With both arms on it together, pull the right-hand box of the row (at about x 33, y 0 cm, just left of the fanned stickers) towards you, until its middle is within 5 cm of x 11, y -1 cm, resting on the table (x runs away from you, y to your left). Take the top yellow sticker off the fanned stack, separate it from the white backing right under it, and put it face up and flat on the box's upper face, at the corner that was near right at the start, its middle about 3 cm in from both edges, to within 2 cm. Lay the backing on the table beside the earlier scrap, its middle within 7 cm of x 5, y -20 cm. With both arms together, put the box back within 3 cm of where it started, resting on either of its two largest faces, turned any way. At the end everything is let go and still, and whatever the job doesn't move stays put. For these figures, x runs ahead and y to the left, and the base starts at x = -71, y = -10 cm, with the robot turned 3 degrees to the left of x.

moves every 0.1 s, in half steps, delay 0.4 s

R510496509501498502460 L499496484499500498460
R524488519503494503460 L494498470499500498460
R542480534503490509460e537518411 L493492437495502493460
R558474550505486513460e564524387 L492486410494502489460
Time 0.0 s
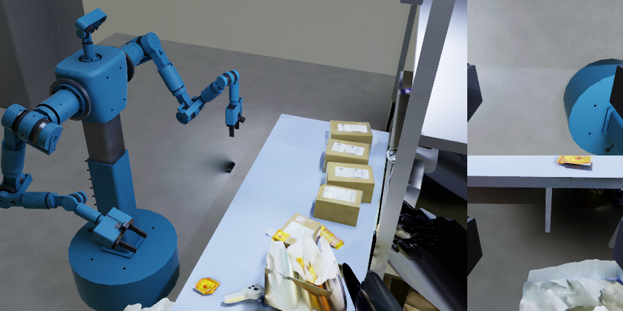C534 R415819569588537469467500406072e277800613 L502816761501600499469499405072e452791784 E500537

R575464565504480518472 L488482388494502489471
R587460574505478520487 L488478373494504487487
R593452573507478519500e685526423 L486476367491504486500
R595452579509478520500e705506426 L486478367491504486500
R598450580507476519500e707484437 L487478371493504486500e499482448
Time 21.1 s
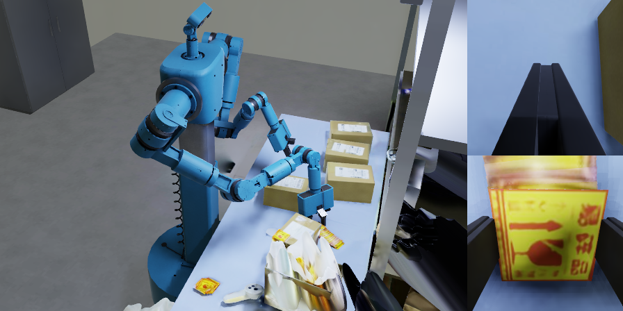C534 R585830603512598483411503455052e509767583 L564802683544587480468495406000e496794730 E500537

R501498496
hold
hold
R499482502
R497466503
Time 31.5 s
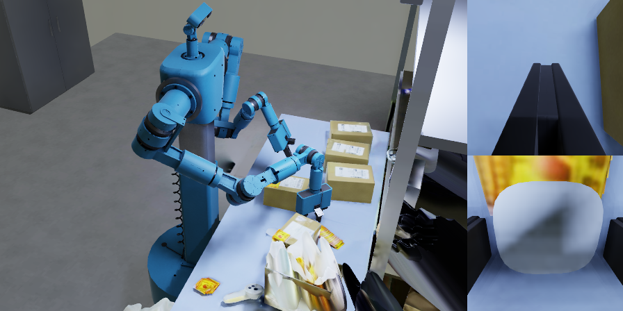C534 R580833612501600497411499455062e514759577 L564802682544587480467495406000e496794730 E500537

R500498500500500500494
R500500500500500500494
R500500500500500500494
R500498500500500500495
R500500500500500500495
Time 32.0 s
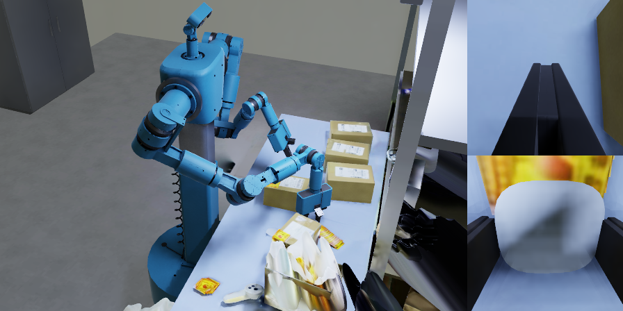C534 R580833612501600497411499455052e514759577 L564802682544587480467495406000e496794730 E500537

R500500500500500500495
R500498500500500500507
R500496500
R500480500
R500466500
R502480499
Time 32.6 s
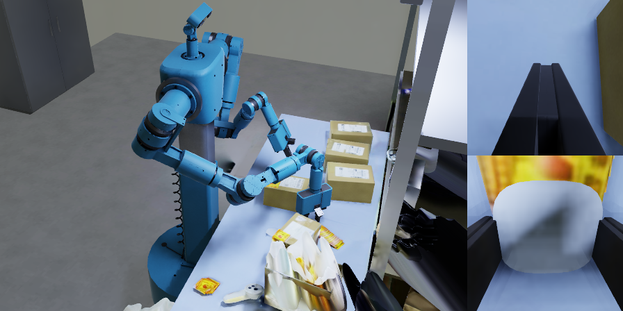C534 R580833612501600497411499455049e514759577 L564802682544587480467495406000e496794730 E500537

R502498499
R500504500
R500504500
R500500500
R500500500
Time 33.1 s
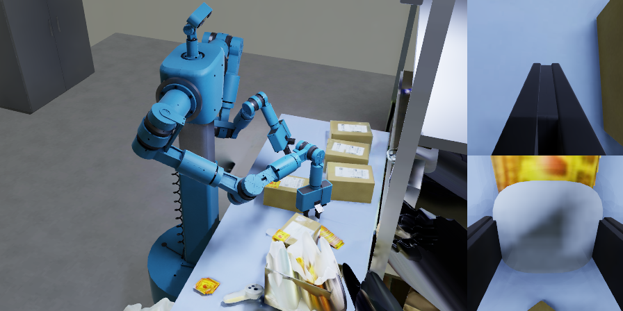C534 R580829613501600497411499454050e515758577 L564802682544587480467495406000e496794730 E500537

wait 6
R500482500500498500500
R500464500500496500500
R481438499500490500500
R461414500500486500500
R420442503502484499500
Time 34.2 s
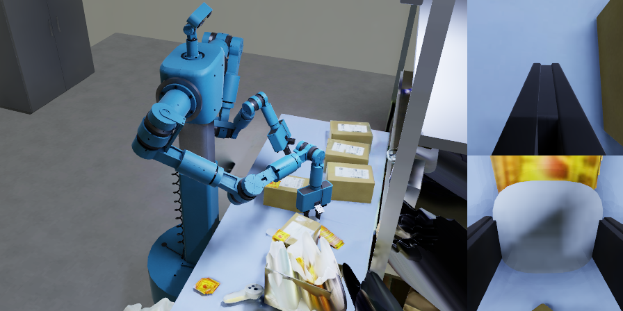C534 R580829612501600497411499455050e515758577 L564802682544587480467495406000e496794730 E500537

R385476502502482499500
R373498496500480500500
R371512491500480500500e425576474
R373524482502482501500e415578475
R373532480502482501500
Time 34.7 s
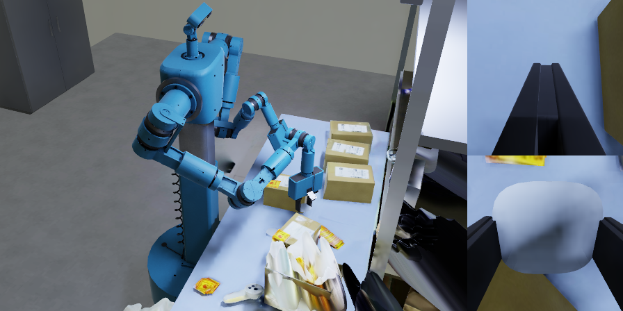C534 R570814613501600498416500446050e514759570 L564802683544587480468495406000e496794730 E500537

R392548477500484500500
R410562480501486502500
R439558487501488502500
R464548495501492502500e447528495
R480534495e462522504
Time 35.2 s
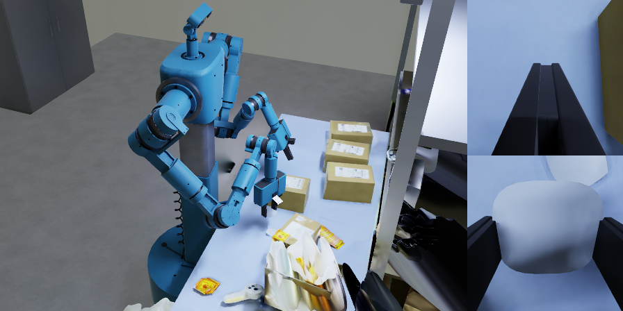C534 R536817610501600498428500431049e494777560 L564802683544587480468495406000e496794730 E500537

R487524499500498500500
R494512500
hold
hold
hold
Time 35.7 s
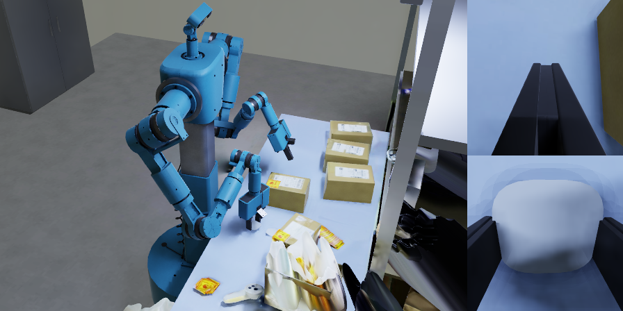C534 R521831607501600499434499425050e478786555 L564802682544587480467495406000e496794730 E500537

R500498500500500500514
R500500500500500500513
R500500500500500500505
hold
hold
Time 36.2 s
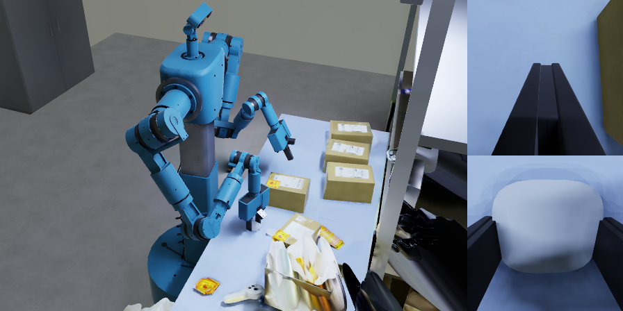C534 R521832607501600498435499424054e477786555 L564802682544587480467495406000e496794730 E500537

hold
R501486502 L499496498
R503470503 L497492497
R507444511502486493460 L492488492
R509422516502474485460 L486484487
R514414521502462475460e523492517 L480480480
R516416529502450468466e507504533 L477476475e527492493
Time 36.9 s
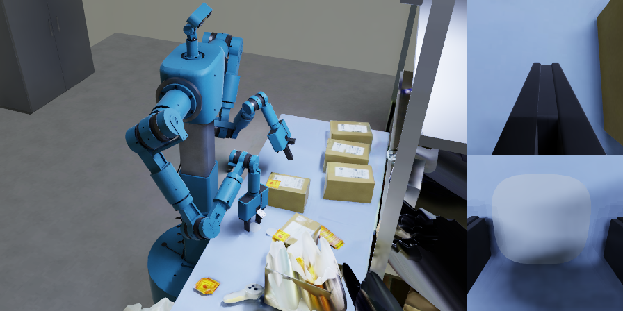C534 R520831607500600498435498424063e478786555 L564802682544588480467495406000e497793729 E500537

R516424537504448468482 L471478470
R518432543504448468500 L467482468
R517438564506446469500e379530724 L467486467
R516442570504442468500e389494676 L472492472497502505500e482474503
R507470544503466481500e425482578 L482494486499500502500e473476507
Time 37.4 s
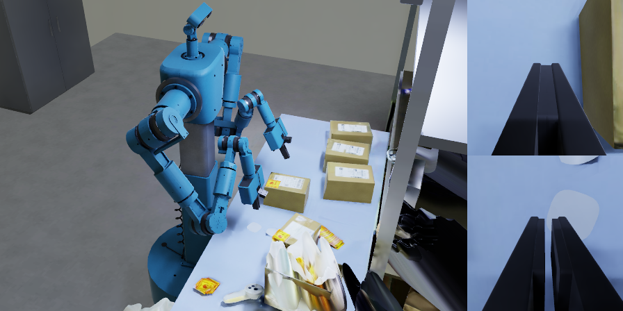C534 R525810612521598502466510407002e481785563 L559797677544588480468494406000e500792728 E500537

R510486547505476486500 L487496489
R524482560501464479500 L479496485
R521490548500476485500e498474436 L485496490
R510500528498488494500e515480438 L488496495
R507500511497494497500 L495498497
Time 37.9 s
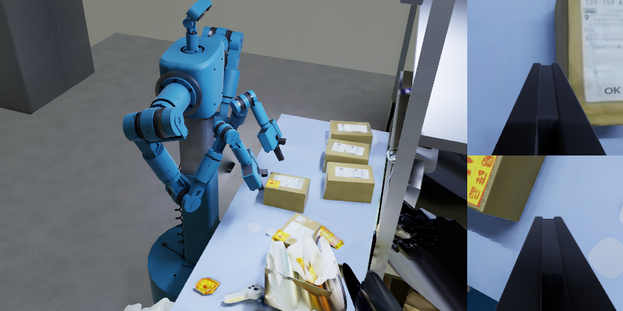C534 R530797625540590519510517402000e458789597 L552795671543588479467493406000e496786728 E500537

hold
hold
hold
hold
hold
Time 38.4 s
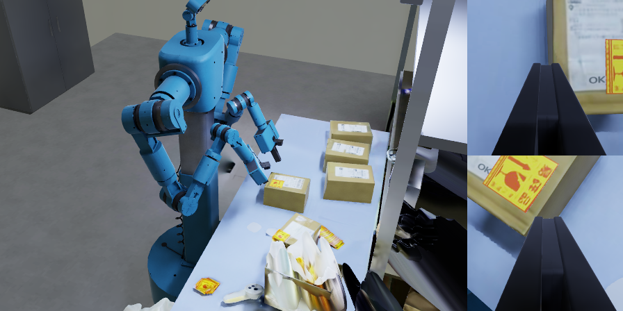C534 R533796634544586525527515405000e456785586 L549795668543588479467494406000e490781730 E500537

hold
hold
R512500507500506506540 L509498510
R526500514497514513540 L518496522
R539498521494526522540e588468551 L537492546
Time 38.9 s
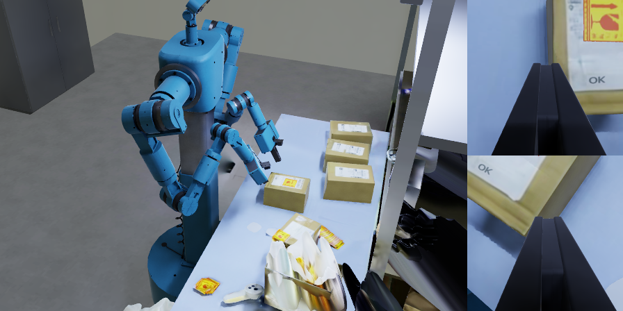C534 R533796634544586525526515405000e457784586 L549795668543588479467494406000e490781730 E500537

R547498527492536533538e612450561 L553488567
R556496531489542538522 L558486571
R558498532487548543507 L558486571e463464508
R555498537490542540500e618374508 L541488553e415442475
R563500533490536534500 L518492535e449448501
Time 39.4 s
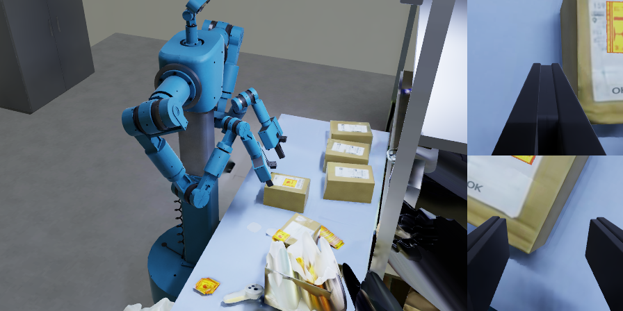C534 R538798636537591518512514402042e466781593 L553794673543588479467493406000e493782732 E500537

R552498517492518517500 L507494519
R539496508e542436487 L500496506
R516496506e522474488 L499498504e514500523
R504498499 Le517508518
hold
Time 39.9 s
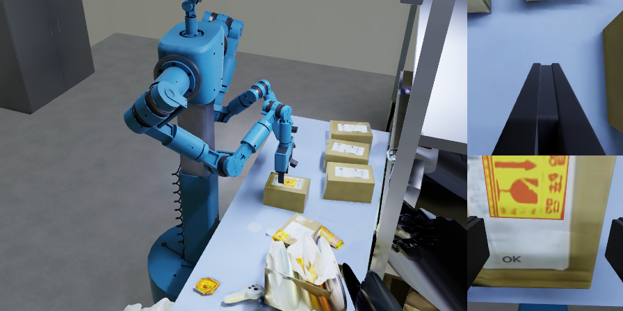C534 R554800646502600500468500405064e498753602 L566791689544588480468494405000e486774734 E500537

hold
hold
hold
hold
hold
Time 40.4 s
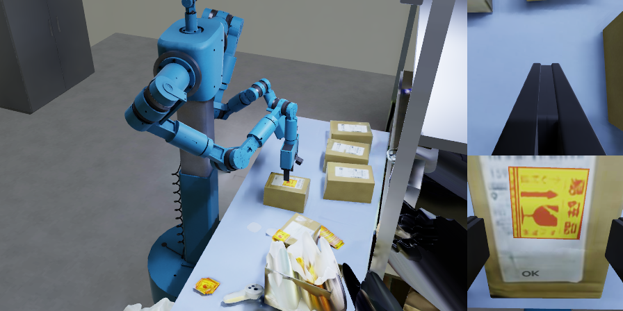C534 R558799648502600499468500405064e503745601 L566791690543588479468494406000e485772737 E500537

hold
R506500498
R510502497
R509512496500502500500
R507522496e517488471
R504522499e518486466
R505520495499502498500
R501516498
R499514498
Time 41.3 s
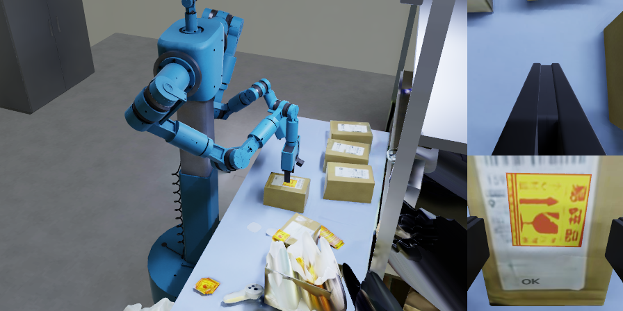C534 R558801648502600499467500406064e503745600 L566791690543588479468494406000e485772737 E500537

R499510498e516486481
R500508500e521480478
R503504495
hold
hold
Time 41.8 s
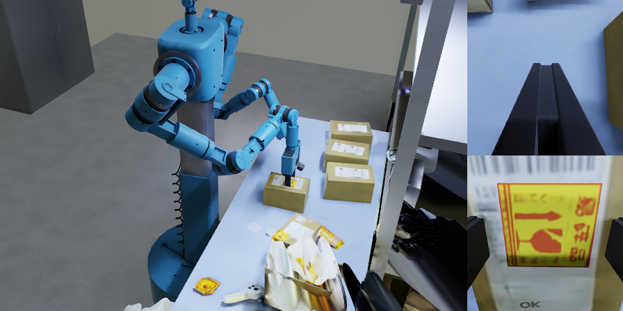C534 R559806647502600500466500406064e505744596 L566791690543588479467494406000e485772737 E500537

hold
R502502499499498502500
R502506499
R501504502
R500502500e513486486
Re516482483
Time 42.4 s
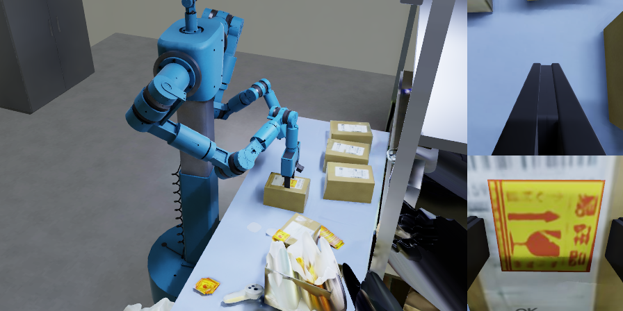C534 R559808647502600499466500406064e507743593 L566791690543588479467494406000e485772737 E500537

R503500495
hold
hold
hold
hold
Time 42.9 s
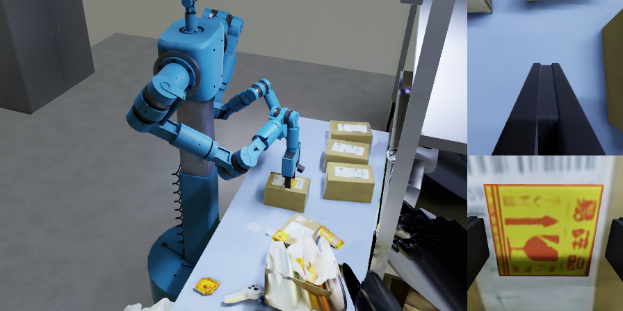C534 R560808647502600499466499406064e509740592 L566791690543588479467494406000e486772737 E500537

R500500500500500500495
R500500500500500500495
R500498500500500500494
R500498500500500500494
R500500500500500500494
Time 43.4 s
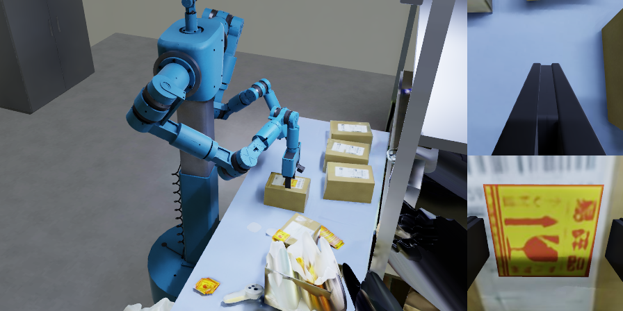C534 R560808647502600499467499406063e509740592 L566791690543588479467494406000e486772737 E500537

R500500500500500500494
R500498500500500500494
R500498500500500500494
R500500500500500500494
R500500500500500500495
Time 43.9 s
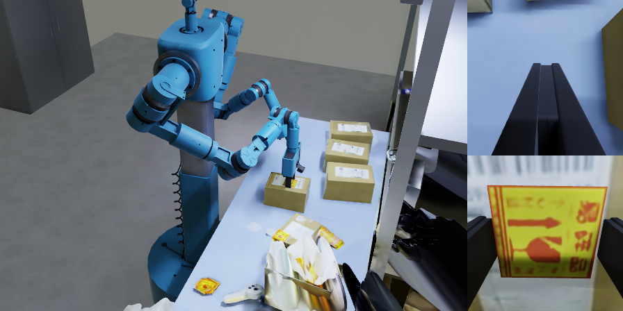C534 R560808647502600499467499406055e510740592 L566791690543588479467494406000e486772737 E500537

R500498500500500500495
R500494500500500500507
R500490500
R500476500e518480489
R500466500e521474486
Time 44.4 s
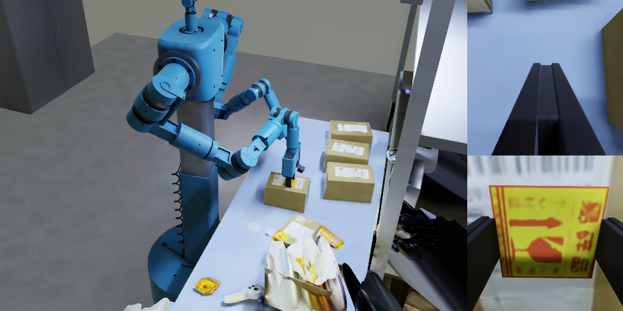C534 R560808647502600499467499406052e510740592 L566791690543588479467494406000e486772737 E500537

R505478497
R502496499
R500502500
R500504500
R500500500
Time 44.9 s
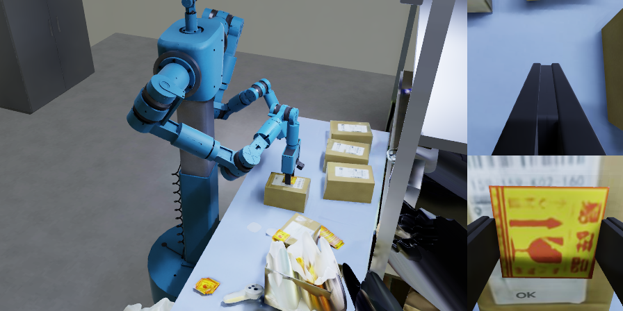C534 R559804647501600499466499406052e512737590 L566791690543588479467494406000e486772737 E500537

R500500500
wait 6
R485500500
R469500500
R446500498
R427502497
R438508500
R456514497502498499500e487514474
R475516498e496504478
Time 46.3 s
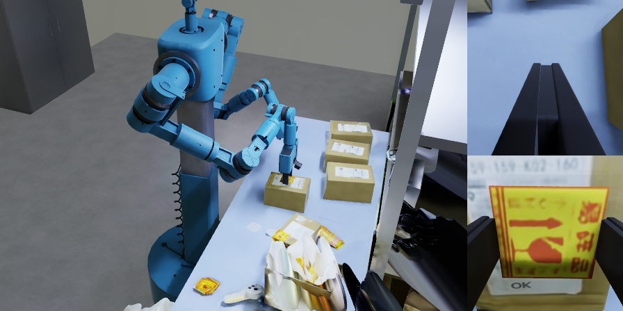C534 R555803647502600499466499406052e510739588 L566791690543588479467494406000e486772737 E500537

R491518496
R498510499
hold
hold
hold
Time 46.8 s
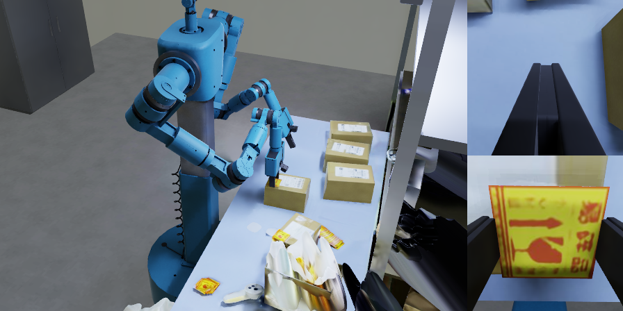C534 R543807646502600499467500406052e506745582 L566791690543588479467494406000e486772737 E500537

R500500500500500500514
R500500500500500500510
hold
hold
hold
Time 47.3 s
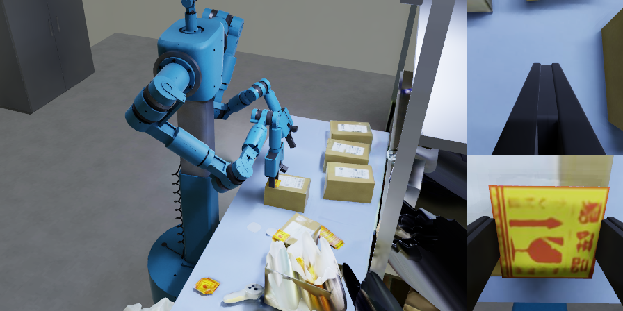C534 R543807646502600499467500406052e505745582 L566791690543588479467494406000e486772737 E500537

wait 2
R498482499
R498466499
R493456487504482482460 L491500488e523508525
R484452477508464467460 L481502476e529510530
R481468468510456460460 L464508458
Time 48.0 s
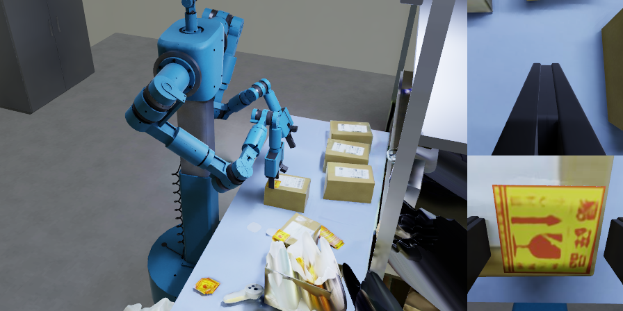C534 R543807646502600499467500406063e505745582 L566791690543588479467494406000e486772737 E500537

R477482467511452456466 L446512436
R472494466508458461482 L439514427e484496488
R474498465508462467500 L440512429e493496487
R479502468506472476500e429524426 L460506451
R484502471504484484500e431526450 L473506468
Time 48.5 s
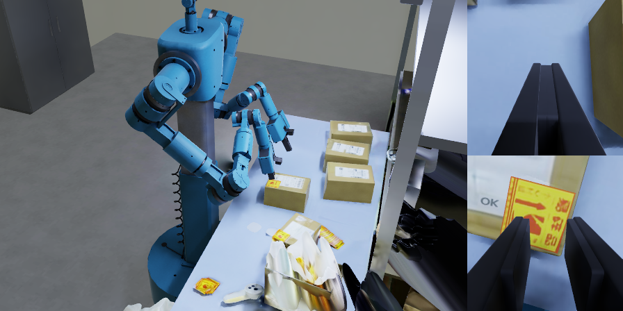C534 R540796642527596510496511401011e501748567 L560792683544588479468494406000e487773740 E500537

R486502487502492493500 L488502485
R495502495
hold
hold
hold
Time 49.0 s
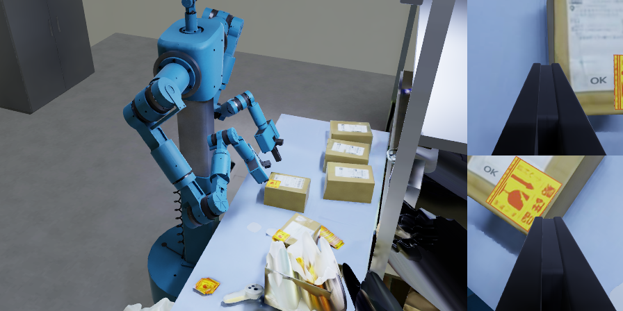C534 R534796635545586525527514405000e485753546 L549795669543588479467494406000e483772736 E500537

R512504499 L512504499
R525508500 L524508496
R547514496 L543514491501498498500
R562520494e506500509 L558520486e561500504
R559534488499500502500e494506508 L557534487e566502513
R548546487 L551544489
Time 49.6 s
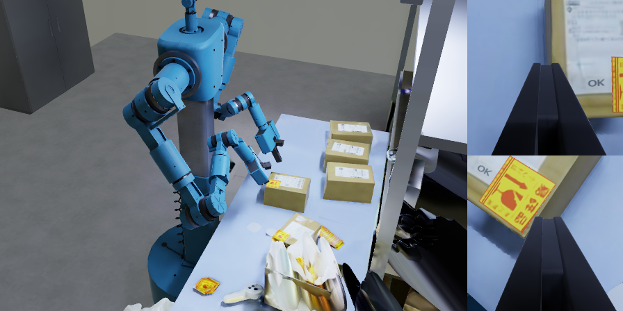C534 R535797634545586526527514405000e483753545 L551795668543588479467494406000e485771735 E500537

R530554488 L530552494
R511558493 L512558499
R503548495 L506546500e523506525
R501532498e481514507 L503530503e526504520
R504518507e490512515 L501516496
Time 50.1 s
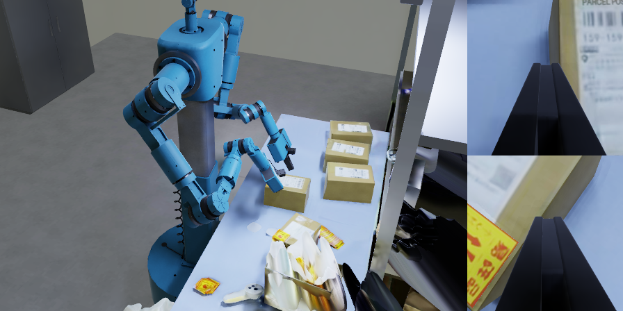C534 R549805633544586526528514405000e485753545 L563803664544587479468494406000e495772737 E500537

R505508517 L494510487
R505502517 L496504486
R504500514 L497500490
R502500508 L497498495
R501498504 L497498497
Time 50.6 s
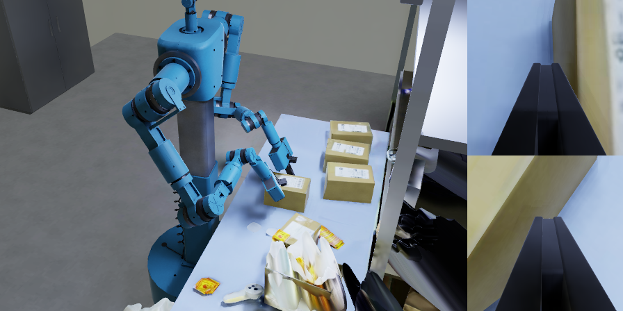C534 R551816632544586525527514405000e481756547 L565814663545587480468495405000e499773741 E500537

Le511498501
Le511498501
R499498504
hold
hold
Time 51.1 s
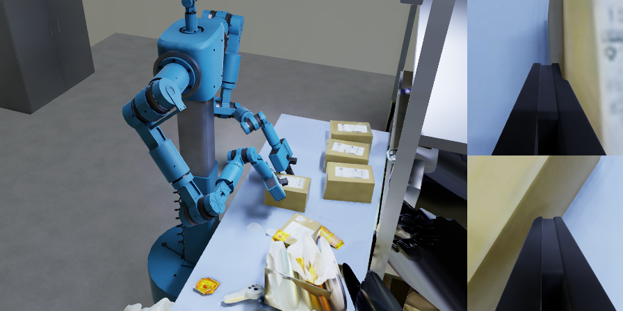C534 R552816633544586524526513404000e482756549 L565814663545587481468496405000e499772740 E500537

hold
R498492501 L500492500
R498484501 L500486500
R507482496 L507484494
R515482494 L514482490
R532484481 L532484479
R548488471 L548488469
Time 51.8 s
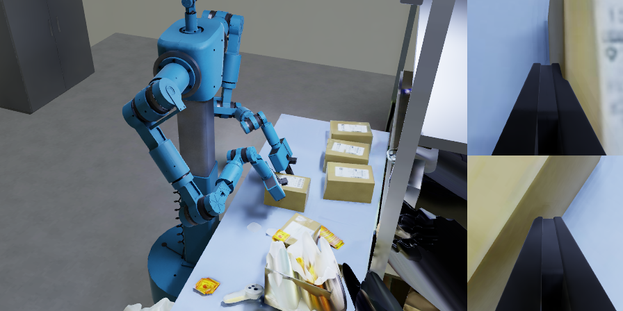C534 R551816633544586524527513405000e482756548 L565814663545587481468496405000e500772740 E500537

R562492463 L561492459e571472471
R573496456499502498500 L573496454e585466471
R580496460e524480498 L584494457
R582496466e528480505 L585494463
R583496470 L584496467
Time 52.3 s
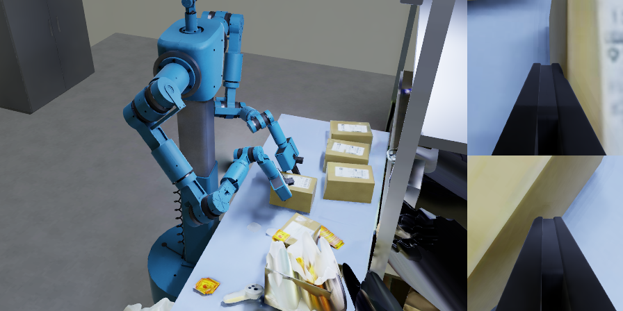C534 R559813628543587525527514405000e486752546 L572811658544588481468495405000e507769735 E500537

R585496471 L583496470e587448483
R586496473 L585494471e593440485
R584496473 L590494474
R572500477 L576498475
R563506479 L563504479
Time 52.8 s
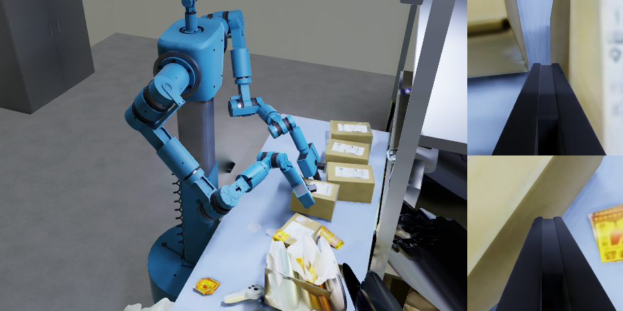C534 R580813618544587524526514404000e494745545 L594811647544588481468495405000e526758727 E500537

R541508489e515496527 L542508487e541454485
R523508494e508502521 L525510493e534466495
R511510501 L516508498
R502510501 L504508499
R501510502 L499508498
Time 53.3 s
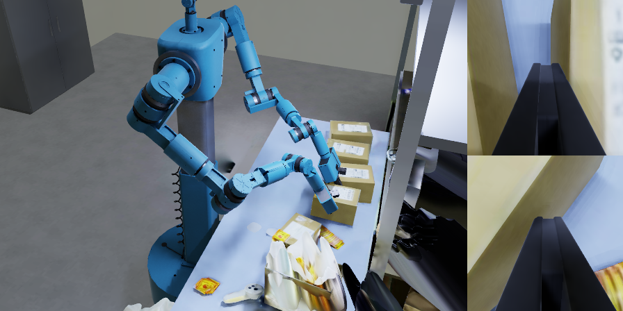C534 R600813611544586524526513404000e504738550 L613812640544588480468495405000e542745721 E500537

R501508502 L499508498
R499504502 L499504498
hold
hold
hold
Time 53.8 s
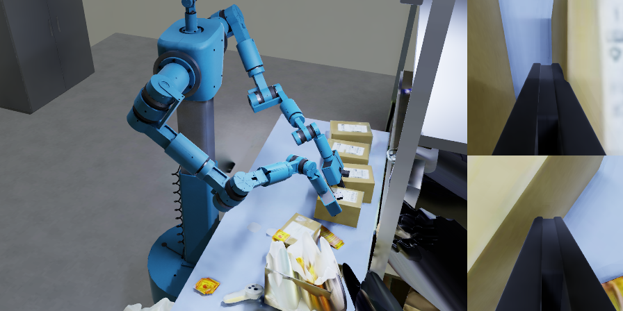C534 R603816610545586524526514404000e505738552 L616814640544587481467496406000e546741720 E500537

R498500494 L501498504
R494500487 L502498508
R494484487 L502484508
R493468489 L500468508
R486436495 L490436509
R482410501 L482410511
